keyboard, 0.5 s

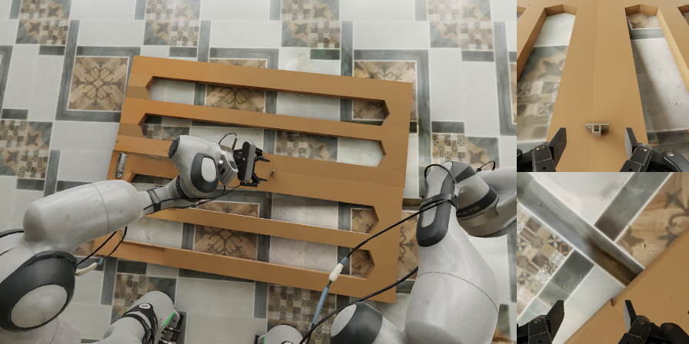R 522 882 39, 0 100 0, -81 0 -59, 68. L -32 919 119, 70 70 -10, -15 0 -99, 68. Camera 1003, -6 99 12, 100 6 0

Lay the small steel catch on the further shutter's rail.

R> a1 s1 x1 L> d10 f22 s2
